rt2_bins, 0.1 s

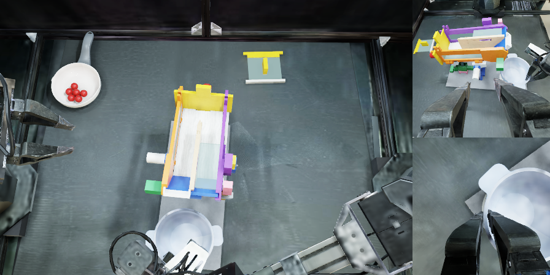R -139 67 60, 41 31 -86, 78 -60 16, 4. L 29 205 304, 7 -87 -49, -100 -8 0, 29. Camera -173 -23 868, 35 2 -94, 2 -100 -1

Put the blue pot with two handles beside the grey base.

0 128 128 127 127 128 128 255 128 128 128 128 128 128 128
